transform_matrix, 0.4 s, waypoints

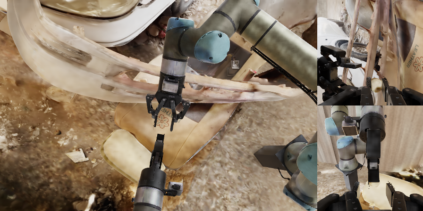R 458 117 711, -61 61 -50, 71 71 0, 48. L 424 155 691, 61 -61 -50, -35 35 -87, 20. Camera 407 172 1433, 15 -10 -98, -57 -82 0
right matrix: -0.357 0.706 -0.612 0.458 0.357 0.708 0.609 0.117 0.863 -0.001 -0.505 0.711; gripper: 0.048
left matrix: -0.707 -0.354 0.612 0.424 -0.707 0.355 -0.611 0.155 -0.001 -0.865 -0.501 0.691; gripper: 0.020

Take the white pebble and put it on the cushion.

right matrix: -0.349 0.706 -0.616 0.436 0.348 0.708 0.614 0.145 0.870 0.000 -0.493 0.688
left matrix: -0.706 -0.353 0.614 0.424 -0.708 0.353 -0.611 0.155 -0.001 -0.866 -0.499 0.691; gripper: 0.000
